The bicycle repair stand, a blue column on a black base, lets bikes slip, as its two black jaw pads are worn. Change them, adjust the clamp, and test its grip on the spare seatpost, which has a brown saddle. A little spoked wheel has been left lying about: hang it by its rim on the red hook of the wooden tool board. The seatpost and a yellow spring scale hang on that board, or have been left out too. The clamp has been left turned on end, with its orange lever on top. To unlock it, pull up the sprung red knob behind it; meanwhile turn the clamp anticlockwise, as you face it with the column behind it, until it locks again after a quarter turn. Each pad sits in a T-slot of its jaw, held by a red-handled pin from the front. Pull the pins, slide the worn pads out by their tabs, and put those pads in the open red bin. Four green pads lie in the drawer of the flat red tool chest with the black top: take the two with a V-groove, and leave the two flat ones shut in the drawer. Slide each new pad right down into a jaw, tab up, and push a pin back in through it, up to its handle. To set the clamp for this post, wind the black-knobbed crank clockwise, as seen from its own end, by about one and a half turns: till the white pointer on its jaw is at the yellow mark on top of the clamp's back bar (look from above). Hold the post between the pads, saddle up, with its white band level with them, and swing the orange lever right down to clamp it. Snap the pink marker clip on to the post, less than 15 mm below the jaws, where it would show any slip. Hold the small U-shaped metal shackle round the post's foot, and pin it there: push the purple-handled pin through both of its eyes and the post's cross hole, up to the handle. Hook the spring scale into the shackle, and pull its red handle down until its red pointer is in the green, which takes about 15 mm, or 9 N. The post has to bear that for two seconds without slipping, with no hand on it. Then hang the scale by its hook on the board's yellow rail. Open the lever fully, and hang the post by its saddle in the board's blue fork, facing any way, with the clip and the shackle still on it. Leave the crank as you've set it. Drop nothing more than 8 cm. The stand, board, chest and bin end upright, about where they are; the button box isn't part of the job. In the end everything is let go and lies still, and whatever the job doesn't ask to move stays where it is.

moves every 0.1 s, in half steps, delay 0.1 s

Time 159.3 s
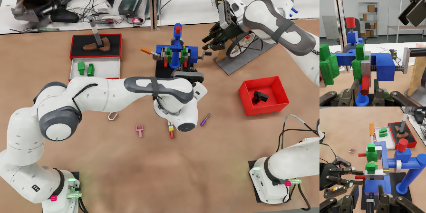C566 R547713419432573502506503600039e630649305 L528740411507526596600500492030e415675326

R561502492500498512500 L476504446496500502500
R557508495502500513500 L467512457492498505500
R547522496503502514500 L455520482487498506500
R536532494502500515500 L447522491485498510500
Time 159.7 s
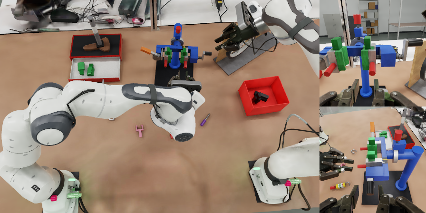C566 R560713418426567502506503600039e633649301 L523741401506530595600502493030e412670322

R516546496502500515500 L438526502484498511500
R508552502504502516500 L435528503484498511500
R491558504507504516500 L437530504481500512500
R484564504507504516500 L434528505481498512500
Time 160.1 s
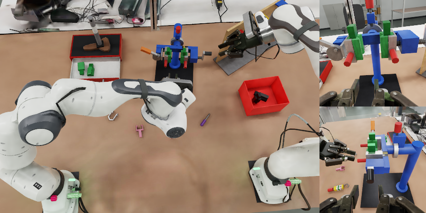C566 R564722417419559504506502600039e634649301 L511747402502541591599510493030e406665321

R486538503504502509500 L435526508483498513500
R494510506 L435530503483498513500
R500490504 L436532501482498510500
L434528505482498510500
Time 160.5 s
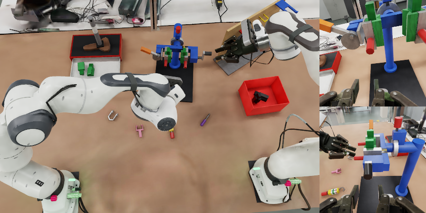C566 R562729418416554506507500600039e633649304 L497753403496552585598518493030e399661320

R500506500 L436528506483498509500
L437528504481498508500
L437528504483498506500
L434526505484498504500
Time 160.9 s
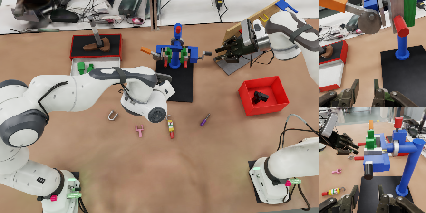C566 R562729418416554506507500600039e633649304 L484760405491562578597524492030e394658318

L435528503484498504500
L435530503484498504500
L438528507484496500500
L437530504484496500500
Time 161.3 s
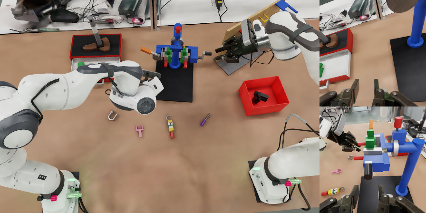C566 R562729418416554506507500600039e633649304 L471766406488571570596525491030e389656315

L436528506484498500500
L437526504484498500500
L437528504485498498500
L437528504485496498500
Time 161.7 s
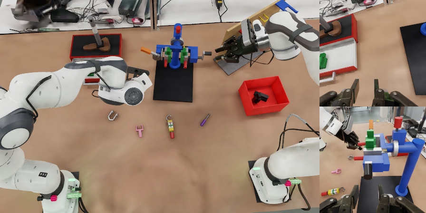C566 R562729418416554506508500600039e633649304 L458772408487578561597524490030e385655314

L437528504485496498500
L437528504485496498500
L436528506487496495500
L437528504490496494500
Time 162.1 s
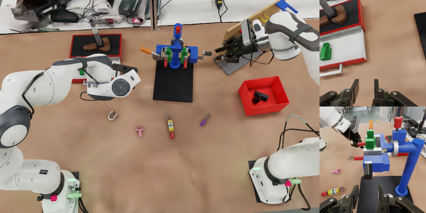C566 R562729418416554506508500600039e633649304 L444778409486584552597521491030e382654314

L437526504490496494500
L439526505490496494500
L439528505491494492500
L438528507493494491500
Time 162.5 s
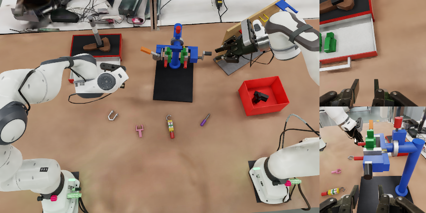C566 R562729418416554506508500600039e633649304 L431784411488589545598517493030e378654314

L440530503495496490500
L440528506495496490500
L438530507495494490500
L439530508493494491500
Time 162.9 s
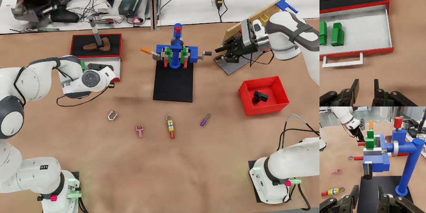C566 R562729418416554506508500600039e633649304 L418790412493591541599510497030e374654316

L448528506493496491500
L455522505495496492500
L463516503497496493500
L481508500
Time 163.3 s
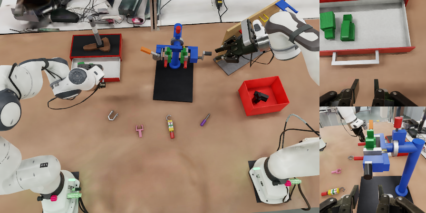C566 R562729418416554506508500600039e633649304 L407796414496593537600504500030e370655319

L486508501498498496500
L485508502
L479510504498498496500
L483508501
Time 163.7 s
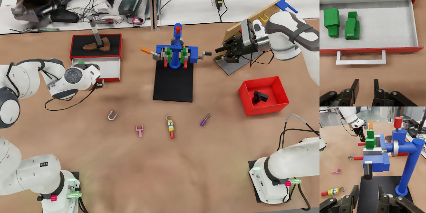C566 R562729418416554506508500600039e633649304 L403797414498593536600502501030e368656320

L488506500
L488506500499498497500
L487508502
L485508502498498496500
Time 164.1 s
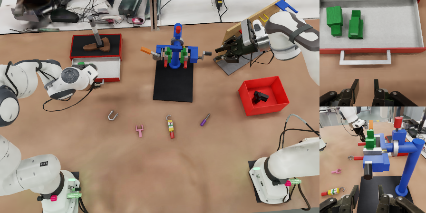C566 R562729418416554506508500600039e633649304 L401799414498594535600501502030e367656321

L493504500
hold
hold
hold
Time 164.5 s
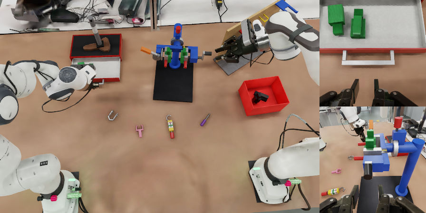C566 R562729418416554506508500600039e633649304 L399799415500594534600500502030e366657322

hold
hold
R487498499
R471494499501500498500
R477496500
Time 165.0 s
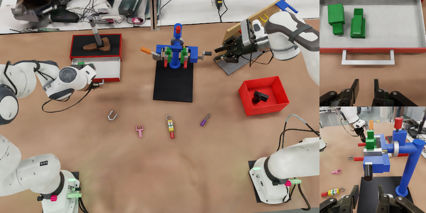C566 R560729418416554506507500600039e633649304 L399799415500594534600500503030e366657322

R480498502
R485500502
R478498501
R481498500
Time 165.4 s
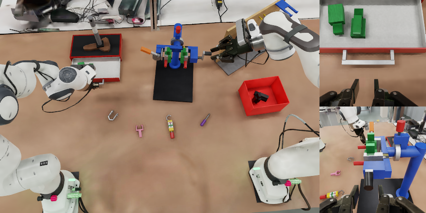C566 R556728418416555506507499600039e632649304 L399799414499594534600500503030e366657322

R487498502
R487498502
R485500502
R485500502
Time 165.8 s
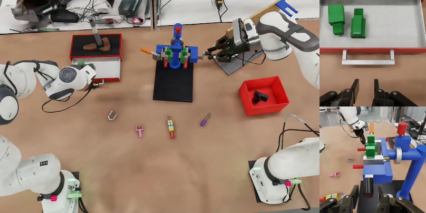C566 R553728418416555506507499600039e632649305 L399799414499594534600500503030e366657322

R490500501
R497498501498502499462
R500498500499502497462
R501498498501500498465
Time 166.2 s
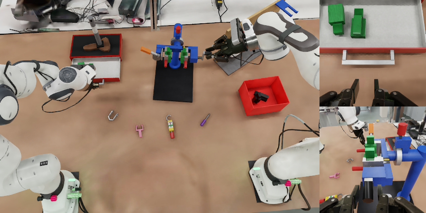C566 R551728419417555507508500600031e631649305 L399799414499594534600500503030e366657322

R499500497500500500475
R501500498500500500483
R501500498500500500483
R501500498500500500483
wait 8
R500502507
R501502517
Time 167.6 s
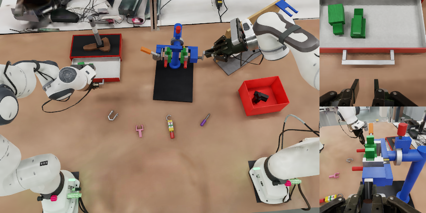C566 R551728418417555507508499600018e631649306 L399799414500594534600500503030e366657322

R501508529
R501514538
R502522536
R500526531
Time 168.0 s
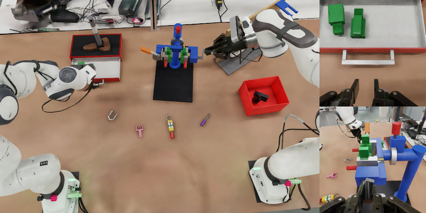C566 R551729423417555507508499600018e630649310 L399799414500594534600500503030e366657322

R499530521
R500534516
R498538511
R498540503
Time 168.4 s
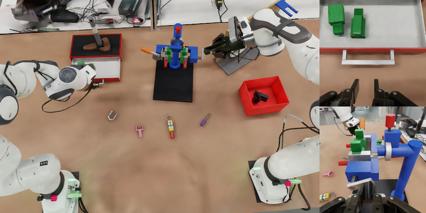C566 R551735427417555507508499600018e628650315 L399799414500594534600500503030e366657322

R496540495
R496536488
R495532478
R495528474
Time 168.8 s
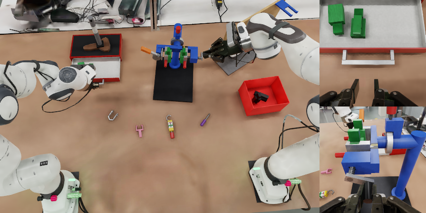C566 R551742426417555507508499600018e627651317 L399799414500594534600500503030e366657322

R495518469
R495512469
R495504466
R495500466
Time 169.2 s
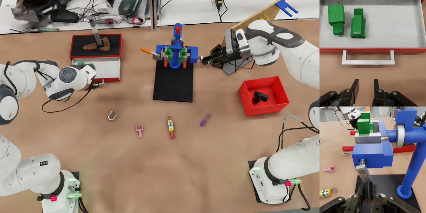C566 R550746420417555507508500600018e628650314 L399799414500594534600500503030e366657322

R493494468
R494488471
R495482474
R496478476
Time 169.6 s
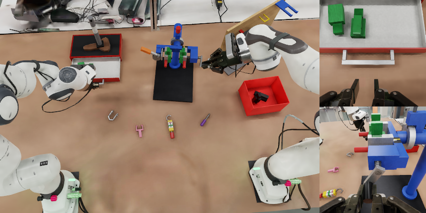C566 R549744413417555507508499600018e629649308 L399799414500594534600500503030e366657322

R497472482
R497470486
R497468493
R498466499
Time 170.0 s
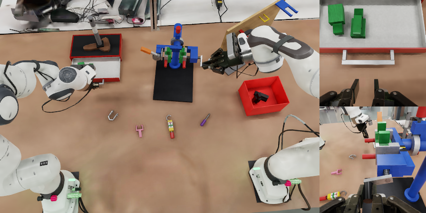C566 R549738410417555507508499600018e631649303 L399799414500594534600500503030e366657322

R499466506
R500466512
R500470519
R501472526
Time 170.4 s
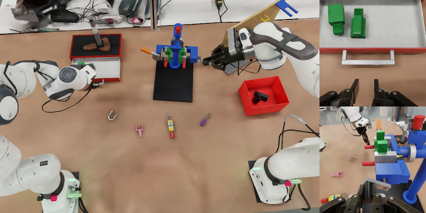C566 R548732411417555507508499600018e632649301 L399799414500594534600500503030e366657322

R502478532
R502482536
R502492539
R501498540
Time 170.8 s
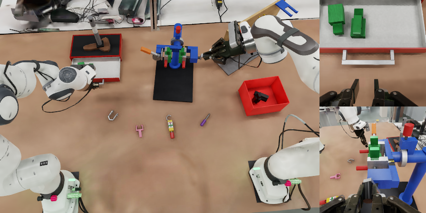C566 R549728416417555507508499600018e631649304 L399799414500594534600500503030e366657322

R502506539
R501512538
R501520533
R500526531
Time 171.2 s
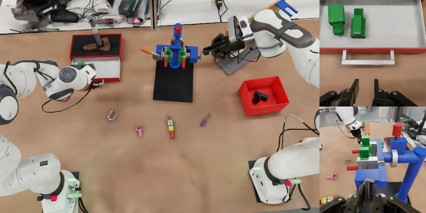C566 R549729423417555507508499600018e629649310 L399799414500594534600500503030e366657322

R500532523
R499536518
R498538511
R498540503
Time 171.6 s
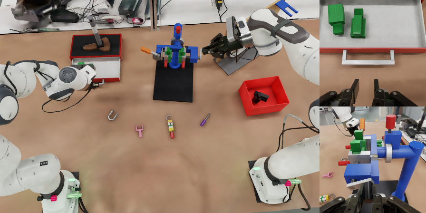C566 R549735427417555507508499600018e628650315 L399799414500594534600500503030e366657322

R496538495
R496538488
R495530481
R495522481
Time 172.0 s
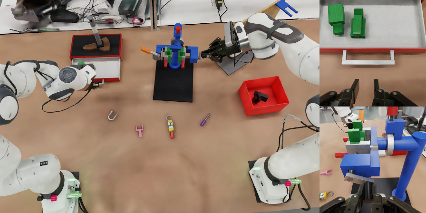C566 R549742426417555507508499600018e627651318 L399799414500594534600500503030e366657322

R496514484
R496506491
R496504491
R497504489
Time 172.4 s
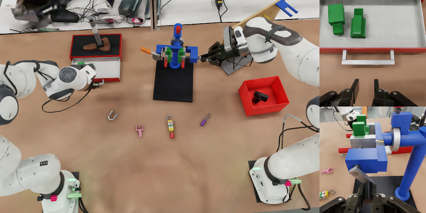C566 R548745424417555507508500600018e627651317 L399799414500594534600500503030e366657322

R496506484
R495504485
R496504488
R496502495
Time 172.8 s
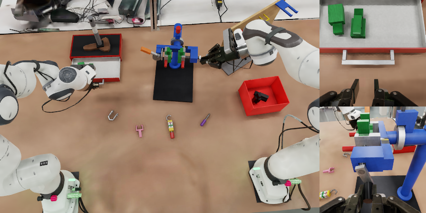C566 R548746421417555507508500600018e627650316 L399799414500594534600500503030e366657322

hold
hold
hold
R497500501500500500517 L500516504
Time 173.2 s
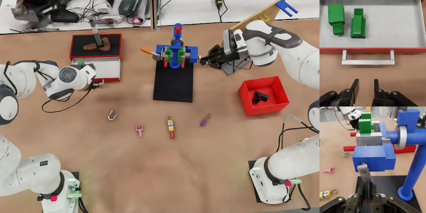C566 R548746420417555507508500600018e627650315 L399799414500594534600500503030e366657323

R499500502500500500517 L499530509
R499500502500500500517 L501546522
R499500502500500500509 L503550530
R504500500 L500534542
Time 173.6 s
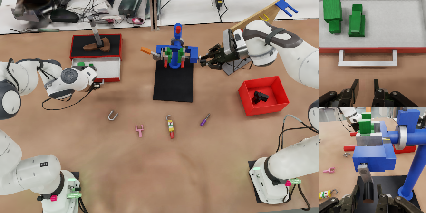C566 R548746420417555507508500600035e627650315 L399806417500594534600499503030e365661328

R512500500 L500520551
R529500499 L497504563
R541500494 L499504564
R549498492 L499502567
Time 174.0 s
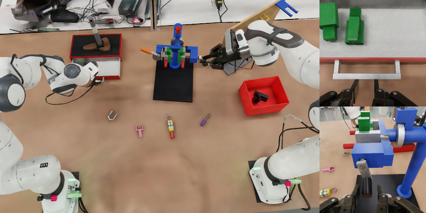C566 R551746421417555507509499600035e628650315 L399809427500594535600499503030e363666336

R550498490 L499502564
R529498494 L499502564
R509498496 L499502567
R497500498 L499504564
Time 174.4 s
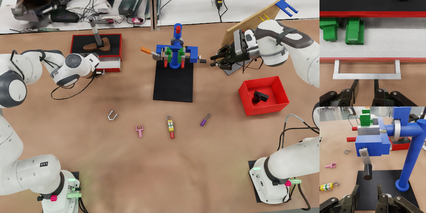C566 R559746420417555507508499600035e630650313 L398809440500594534600499503030e361672342

L499504556
L501504538
L500502531
L500502528
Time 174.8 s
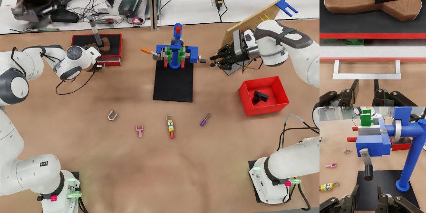C566 R559746420417555507508499600035e630650313 L398809450500594534600499503030e360677346

L501502526
L499502521
L500502512
L500502512
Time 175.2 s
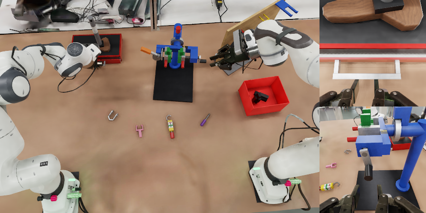C566 R559746420417555507508500600035e630650313 L398809455500594534600499503030e359679348

L501502514
L500502519
L500502519
L501504510
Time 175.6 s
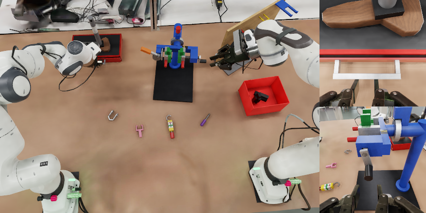C566 R559746420417555507508500600035e630650313 L398809457500594534600499503030e359680349

L501504503
hold
hold
hold
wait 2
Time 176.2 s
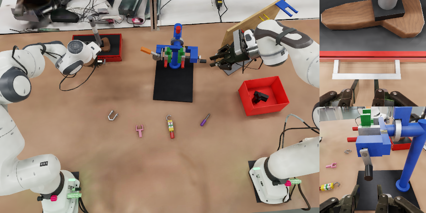C566 R559746420417555507508500600035e630650313 L398809458500594534600499503030e359681349

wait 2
L499488497
L499476490
L501450479502498504500
L502434469503496507500
L506438478507492511522
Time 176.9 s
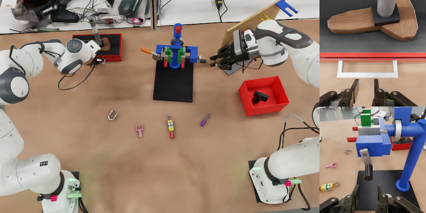C566 R559746420417555507508500600035e630650313 L398803457498593536600501503030e360677347

L508450495511490516522
L507464516517488522519
L510468522521486524510
L509466528524486522500
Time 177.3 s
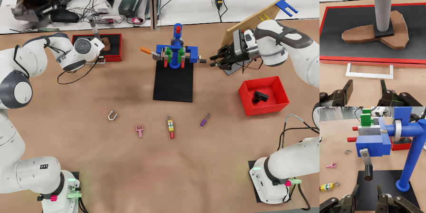C566 R559746420417555507508500600035e630650313 L400792458484588545599512511052e368671341

L507466527526488518500
L503468525528492515500
L504470524532492512500
L507470520534496509500
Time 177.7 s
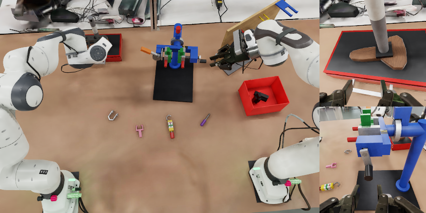C566 R559746420417555507508500600035e630650313 L402785464470575559595521521052e376670341

L507470520536498505500
L504472521534500502500
L502472520533502499500
L508474519534506497500
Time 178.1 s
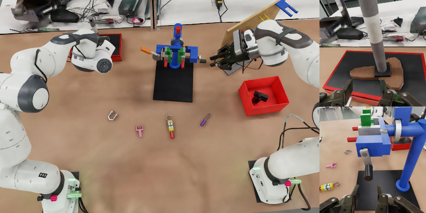C566 R559746420417555507508500600035e630650313 L404778470468556576595518527052e381670340

L508476519534508497500
L507476516534508495500
L506474517535508493500
L506476517535510493500
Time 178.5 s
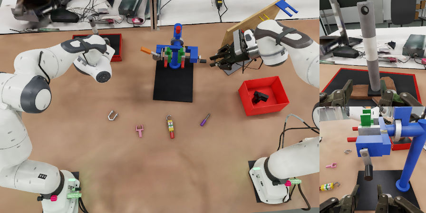C566 R559746420417555507508500600035e630650313 L406773475474537589597508525052e382671341

L509478517533512492500
L505488508519508495500
L497496498
L495498497
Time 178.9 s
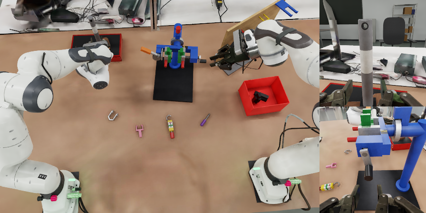C566 R559746420417555507508500600035e630650313 L408769478481520596598501519052e383672342

L498498496
L496500495
L496500495
L498500496
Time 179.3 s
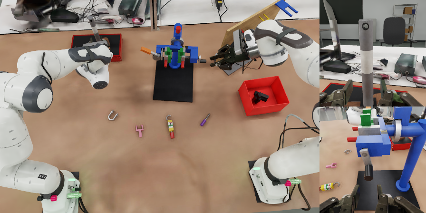C566 R559746420417555507508500600035e630650313 L408769478481521596598500519052e383672342

hold
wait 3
L497502512
L496504523500498500500
L491510542
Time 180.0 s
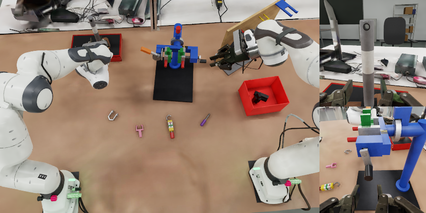C566 R559746420417555507508500600035e630650313 L407769479481520596598500520052e383673342

L491516550498498499500
L491514546
L493510538
L496508530e483522520
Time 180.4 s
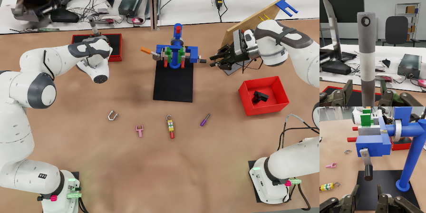C566 R559746420417555507508500600035e630650313 L405771487479521596598500521052e382678347

L496508530e482524522
L495506520500500500460
L499502509500500500460
L507500500501502498460
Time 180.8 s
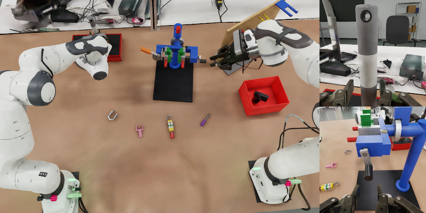C566 R559746420417555507508500600035e630650313 L404772492479521595598500521044e380681350

L502500501501500498461
L497500501500500500471
L500500500500500500473
L500500500500500500473
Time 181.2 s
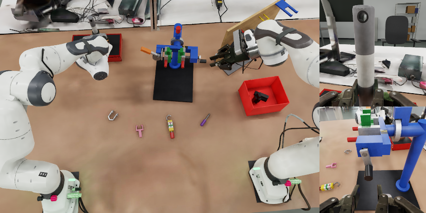C566 R559746420417555507508500600035e630650313 L405772492480521596598500521028e380681350

L500500500500500500473
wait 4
L500490500
L500480500
L500452500
L500432500
L500422500
L498424499
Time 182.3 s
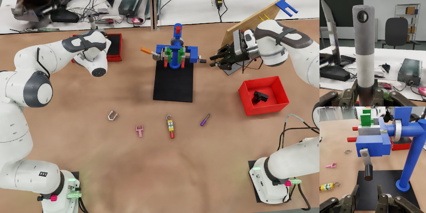C566 R559746420417555507508500600035e630650313 L404762492480521596598500521028e379677347

L501458498
L501486498
L501508498
L501500503
